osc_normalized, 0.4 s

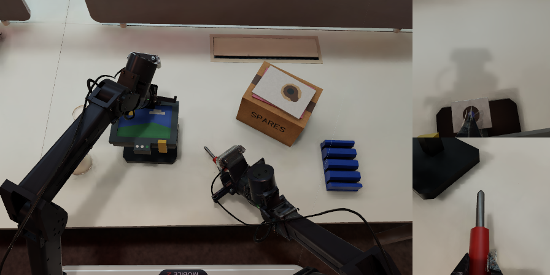R 319 -112 66, 67 50 -55, 60 -80 -1, 16. L 489 88 168, 56 -11 -82, -17 -98 1, 0. Camera 8 -11 957, 41 -6 -91, -2 -100 6

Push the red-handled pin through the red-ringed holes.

[0.223, 0.098, 0.064, 0.018, -0.025, 0.441, 1.00, 0.000, 0.000, 0.000, 0.000, 0.000, 0.000, 1.00]
